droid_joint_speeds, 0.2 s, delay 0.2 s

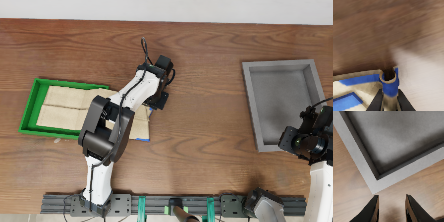R joints -25 59 54 -66 -1 -1, 196 -338 175, 30 -14 -94, -41 -91 0, 26. L joints -26 123 88 -55 -2 -3, 363 92 22, 1 5 -100, -37 -93 -4, 12. Camera 43 51 885, 32 -2 -95, 1 -100 2

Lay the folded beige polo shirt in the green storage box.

[0.00, 0.00, 0.00, 0.00, 0.00, 0.00, 0.72, 0.11, -0.49, -0.12, -0.11, 0.05, 0.05, 1.00]
